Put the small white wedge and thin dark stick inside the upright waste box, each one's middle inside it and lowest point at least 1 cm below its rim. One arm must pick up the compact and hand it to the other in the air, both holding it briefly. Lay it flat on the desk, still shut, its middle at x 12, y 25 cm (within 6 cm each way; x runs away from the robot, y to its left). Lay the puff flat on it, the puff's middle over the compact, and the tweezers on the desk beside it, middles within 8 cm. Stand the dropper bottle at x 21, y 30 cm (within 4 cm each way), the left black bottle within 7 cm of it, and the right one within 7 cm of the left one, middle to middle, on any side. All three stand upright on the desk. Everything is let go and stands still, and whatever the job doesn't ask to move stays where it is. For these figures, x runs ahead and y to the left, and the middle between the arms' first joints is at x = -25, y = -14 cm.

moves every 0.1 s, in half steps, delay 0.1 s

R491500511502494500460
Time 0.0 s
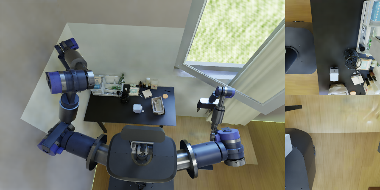C560 R632806384501600498600499491090e636790326 L400728396503600498505502600090e449623334

R481504517504488500460
R457504539510476501466
R438506558516466501483
R419508580518462503493
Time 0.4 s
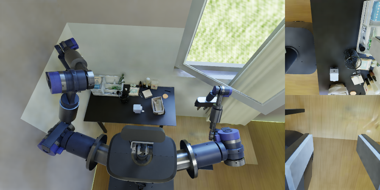C560 R625806391501600504600499504042e633789328 L400728396503600498505502600090e449623334

R404508591518460505500
R398504595519458507500e470488536
R398504593517456507500e472486536
R398504593519454509500
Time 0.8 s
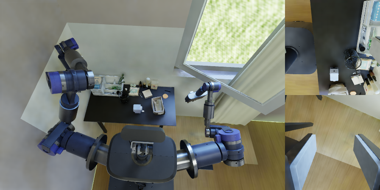C560 R605807410493598518594500534038e627788335 L400728396503600498505502600090e449623334

R394504591519452513500
R394506589517452515500
R392506590517454513500
R400514585513466511500
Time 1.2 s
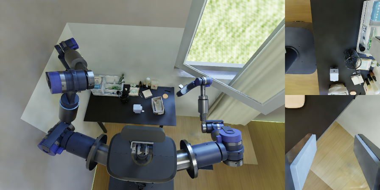C560 R583807430477594526576500565038e620784342 L400728396503600498505502600090e449623334

R405520581509476507500
R428524561504486504500
R447524544502492504500
R473530520
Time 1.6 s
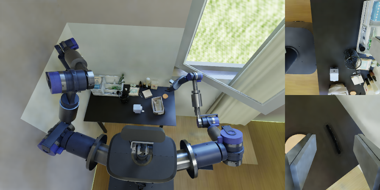C560 R565810446467590528565500576038e612779349 L400728396503600498505502600090e449623334

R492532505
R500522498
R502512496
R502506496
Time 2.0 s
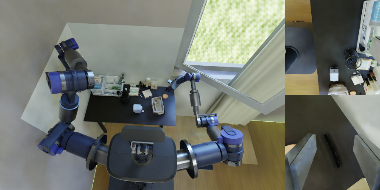C560 R563814448466590528564500577038e611779350 L400728396503600498505502600090e449623334

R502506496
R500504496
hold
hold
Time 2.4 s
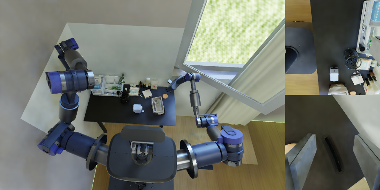C560 R563814448467590528564500577038e611779350 L400728396503600498505502600090e449623334

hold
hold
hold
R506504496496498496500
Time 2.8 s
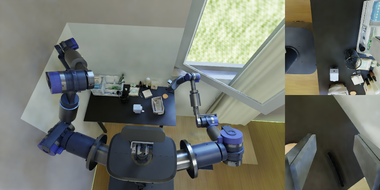C560 R563815448467590528564500577038e611779350 L400728396503600498505502600090e449623334

R513508491493496492500
R525512484489494485500
R533518478485492479500
R527526484489492485500
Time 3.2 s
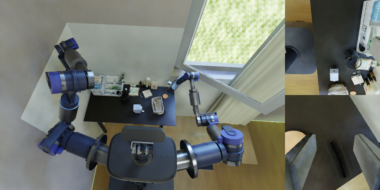C560 R566817444473594520561501579038e611778352 L400728396503600498505502600090e449623334

R515534491493496490500
R508532495
R502526500
R500514500
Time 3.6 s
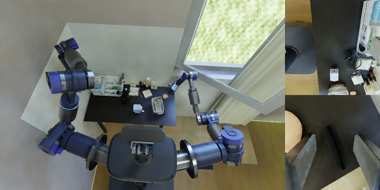C560 R569823443479596515559500581038e612776353 L400728396503600498505502600090e449623334

hold
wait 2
R500502500
R500504500
R500504500
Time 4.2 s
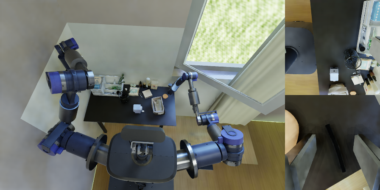C560 R569825443479596515559500581038e612777353 L400728396503600498505502600090e449623334

R500504500
R500504500
R500506500
R500506500
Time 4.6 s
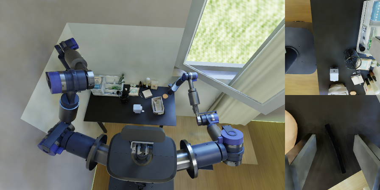C560 R569825443479596515559500581038e612777353 L400728396503600498505502600090e449623334

R500506500
R500504502
R500506500
R500506500
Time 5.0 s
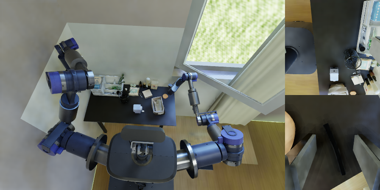C560 R569826443479596516559500581038e612777352 L400728396503600498505502600090e449623334

R500500500
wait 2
R502498498
R502496498
hold
R500500498500500500462
R500500500500500500462
R500502500500500500480
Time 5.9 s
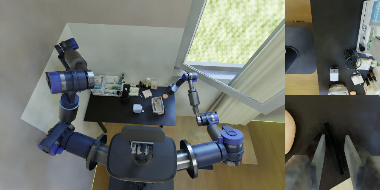C560 R570826443479596516559500581013e612777352 L400728396503600498505502600090e449623334

R498500500500500500493
R500500500500500500493
R500500500500500500493
R500486500 L514502505
R500472500 L527504510500498498500
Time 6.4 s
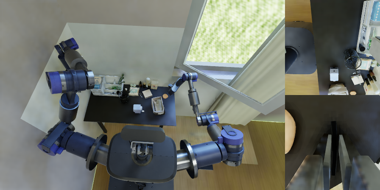C560 R570826443479597515559500581007e612777352 L400728396503600498505502600090e450624334

R493444490498504500493 L558510524500494496500
R487420481498508498493 L583516534500492496500
R473398462498514496493 L607522543502490496500
R464388444496518494493 L624524550502488494500e516512495
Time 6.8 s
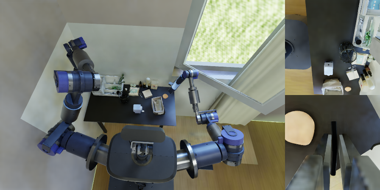C560 R568813439481597515563501578007e609775355 L414731402506600499500501600090e455627334

R443404428493522492493 L632522549500488494500e504504496
R426422419493526492493 L635518545501490492500
R412454410493528492493 L639516537502494494500
R408478408491530493493 L638512529500496498500e520518495
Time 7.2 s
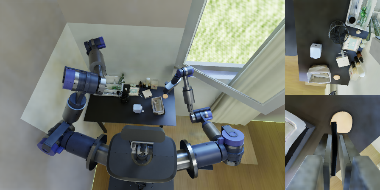C560 R556795423489599513576501565007e598773355 L442735412511599500490501600090e459631333

R426496413487532493493 L642508518500496498500e502502494
R448506419487536493493 L643502514
R467540428487536493493 L641500508
R477568433485536493493 L643502504e501508512
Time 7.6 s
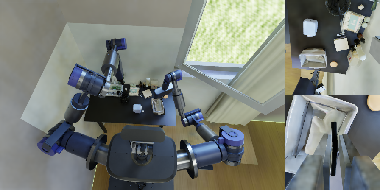C560 R542795406496600506591501542007e583774349 L472735416513599501487501599090e462635333

R487572453490524497493 L637526509500498498500e500516526
R492564472496512498493 L631546513502496496500
R497548488 L606584519502492496500
R500532496e520510497 L584610526502490496500e514552557
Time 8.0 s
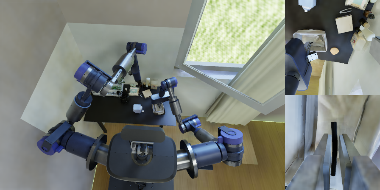C560 R539808398499600501596501528007e580780340 L500742419515599502484501599090e465640338

R500516500e520504507 L552630529500488494500e508554562
R504504502 L532636532501488492500
L514640531502486494500
L506642532502486494500
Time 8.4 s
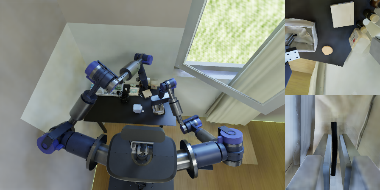C560 R539811397500600501596500528007e582781339 L511769426519598505475500597090e467652350

L502642532502486494500e494570567
L502642530502486494500e489576569
L502624526502488494500
Re513498509 L501610520500490494500
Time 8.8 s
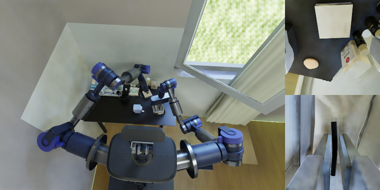C560 R539811397500600501596500528007e583781340 L512798433522597509465500594090e468667362

Re515498511 L501574512500494496500
L498548502
L498524498
L500506500
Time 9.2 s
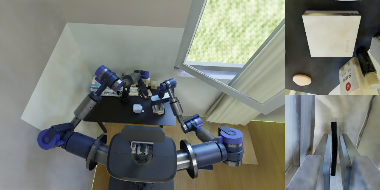C560 R539811397500600501596500528007e584781341 L512812434524597509462501592090e468678367

hold
hold
R500500500500500500516
R500500500500500500516
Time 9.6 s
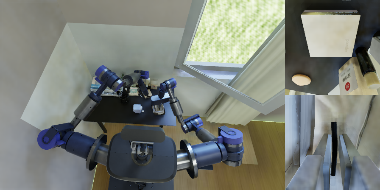C560 R539811397500600501596500528011e584781341 L512812435524597509462501592090e468678367

R500500500500500500507
hold
hold
hold
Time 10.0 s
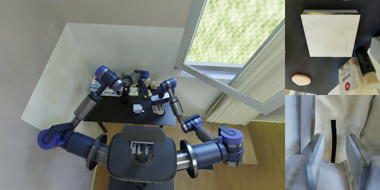C560 R539811397499600501596500528022e584781341 L512812435524597509462501592090e468678367

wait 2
R500488500 L500512502
R500476500 L498524502500498500500
R500450500502496502500 L498544500
R502430502504492504500 L498560500
R506426504515480507540 L498554498
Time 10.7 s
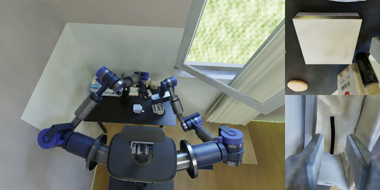C560 R540804397499600501596500529022e585779343 L512818435524596510461500592090e468682368

R510430503525470510540 L498538498
R518446503533460518540 L498518500
R522460501536450524528 L500506500
R524480498534450528514 L500500500500500500478
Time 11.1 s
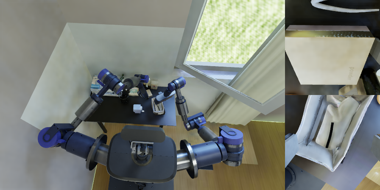C560 R542790398485597519584502553081e592781344 L512825435524597510461501592090e468688369

R522490501532450530500 L500500500500500500478
R516500499528450532500e606546433 L500500500500500500492
R510502497527450536500e601540425 L500500500500500500493
R504506498523450539500 L500500500500500500493
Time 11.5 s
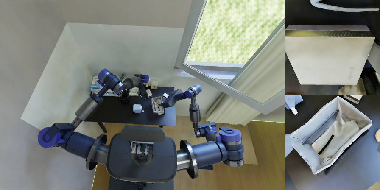C560 R544787398453584529557503582089e611790333 L512825435524597510461501592076e468688369

R500508496519452541500
R500506498512460535500
R502506498510466529500
R502502500507476520500
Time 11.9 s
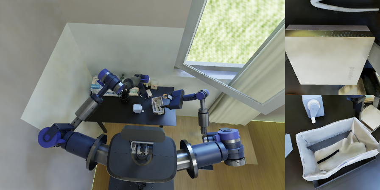C560 R544788397425563519525501597089e623795320 L512825435524597510461501592076e468688369

R504502500503486512500
R502498500500494506500
hold
hold
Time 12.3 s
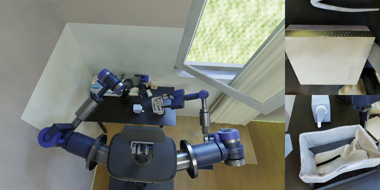C560 R545788397419557513515500599089e625795319 L512825435524597510461501592076e468688369

hold
R486502499 L500488500
R472504500 L500476500
R444506502 L500448494
R420508501 L501422490
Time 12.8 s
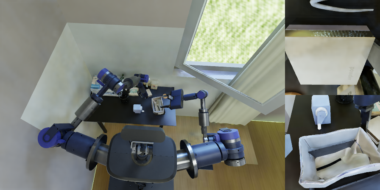C560 R541789397419557513516500599089e623795319 L511822435524597510461500592076e468685368

R434506498 L505394482502502500490
R458504499 L504382472500506500490
R480500501 L503396456500520500490e478404471
R494500500 L500420444502530500490
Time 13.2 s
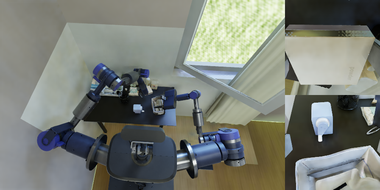C560 R529790397419557513515500599089e616795320 L512801430524597509465500594075e467668362

L495448422500544500490
L490468404500556500490
L484496407500548500490
L480516419500538500490
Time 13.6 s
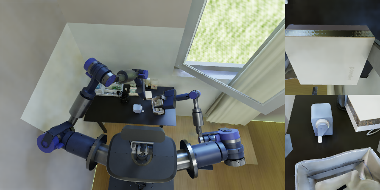C560 R529790397419557513516500599089e616795320 L510792412526597500498500600075e461653359

L484520443500524500490
L492514466500512500490
L497506486500506500490
hold
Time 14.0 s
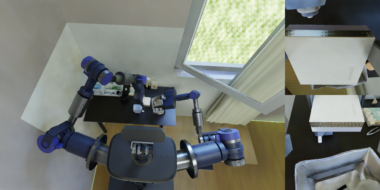C560 R529790397419557513516500599089e615795320 L507795401525597496514500599075e458650359

Le508502493
Le508502493
hold
hold
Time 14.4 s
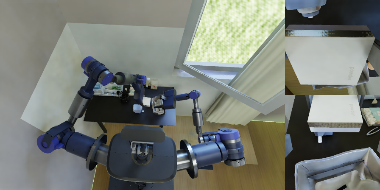C560 R529790397419557513516500599089e615795320 L507795401525597496515500599075e459650359

hold
R490504503
R480510503502498500500
R466512504
R456512507
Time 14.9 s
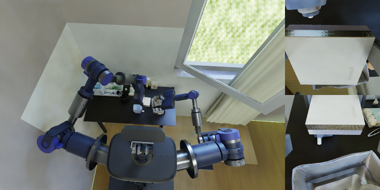C560 R526791398419557513515500599089e614795320 L507795401525597496515500599075e459650359

R454508507
R456506507
R466504504
R472502504
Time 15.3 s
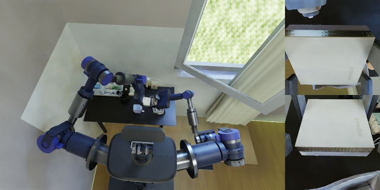C560 R517793400419557512515500599089e609795321 L507795401525597496515500599075e459650359

R486500503500500500477
R496500500500500500477
R500500500500500500492
R500500500500500500492
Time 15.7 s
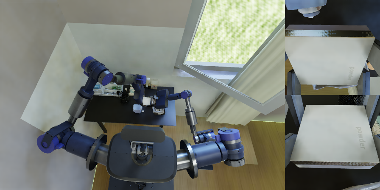C560 R514793400419557512515500599075e607795322 L507795401525597496515500599075e459650359

R500500500500500500492
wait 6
L500500500500500500516
L500500500500500498516
L500500500500500500506
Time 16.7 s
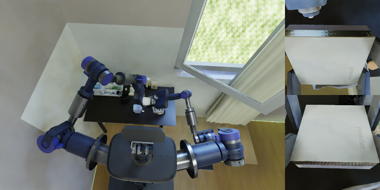C560 R514793400419557512515500599075e607795322 L507795401525597496515500599087e459650359

hold
hold
hold
hold
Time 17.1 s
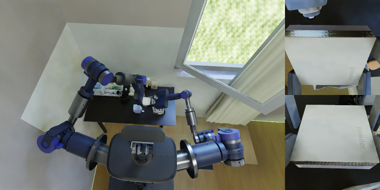C560 R514793400419557512515500599075e607795322 L507795401525597496516500599091e459650358

L500486500
L498474500
L496456506500502500500
L495444510500506502500
L490458537502518506460
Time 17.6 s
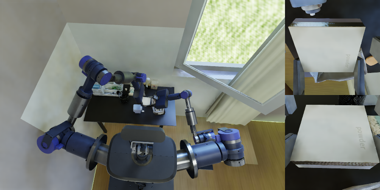C560 R514793400419557512515500599075e607795322 L507789402525597495517500599091e458648357

L488480561505530512460
R491502491 L488496585507544518460e541560515
R481502483 L489502599509556521477e551584519
R455504463500502500490 L494508587511556521491
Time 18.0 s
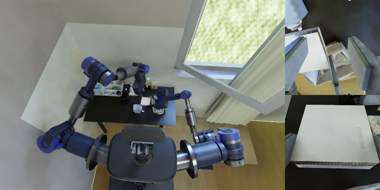C560 R513794399419557513515499599075e606795321 L505783417514599495543498590039e461653359

R434506446 L501512570511552519500
R409508426500502500490 L501536548509538513500e540576505
R396510419500504500490 L500560532507526510500e544580497
R388510415500504500490 L501594510502516506500
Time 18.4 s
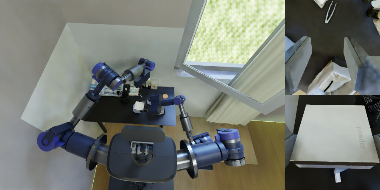C560 R498795387419557515518499598075e598797312 L504788431502600501571498571034e468669362

R384510420 L502618500500510504500
R376506438500504500490 L498614494e515580511
R369502457 L498598494
R365498491500502502490e442476536 L498566498
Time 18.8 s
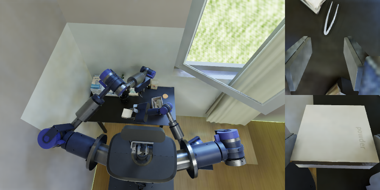C560 R473797373420558517521500598075e585796303 L504810432499600501575500566034e472685364

R365494523e447468572 L498542500
R371508545502502500490 L500518500
R373520553 L500506500
R389552544502502500490e456458567
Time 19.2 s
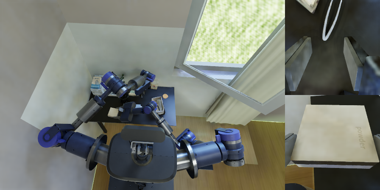C560 R445799378420557518522501597075e572789313 L504818431499600501575500566034e473691365

R404574537e472462564
R436580528
R453570521500502500490
R474548508
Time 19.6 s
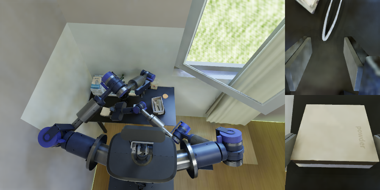C560 R428815385420557520524500597075e564782322 L504818431499600501575500566034e473691365

R492532501e512498523
R500516500e516500523
R502504502
hold
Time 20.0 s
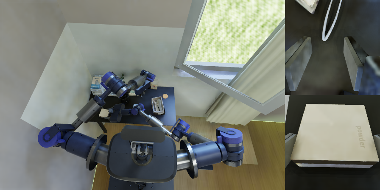C560 R425820385420557519523500597075e564780325 L504818431499600501575500566034e473691365

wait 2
R500502502
R500504502
R500506500
R498504500e511498521
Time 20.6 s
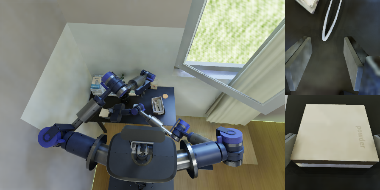C560 R425821385420557519524500597075e564780325 L504818431499600501575500566034e473691365

R498504500e514498527
R502504504
R502506502
R500506502
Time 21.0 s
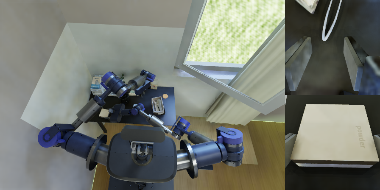C560 R425821385420557519524500597075e566780328 L504818431499600501575500566034e473691365

R500506502e509496517
R500504500e511496521
R500504502
R500506502
